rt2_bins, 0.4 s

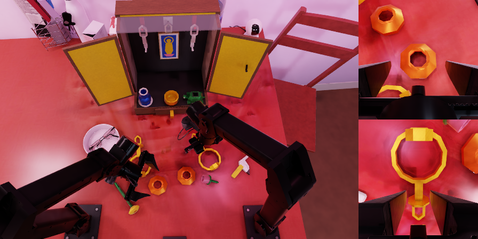R 265 -114 55, -1 0 -100, -52 86 0, 36. L 134 73 43, -19 -62 -76, -95 30 0, 87. Camera -5 -4 861, 43 -2 -90, 0 -100 2

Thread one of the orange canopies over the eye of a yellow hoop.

0 128 128 107 128 128 128 153 125 119 109 128 128 128 1
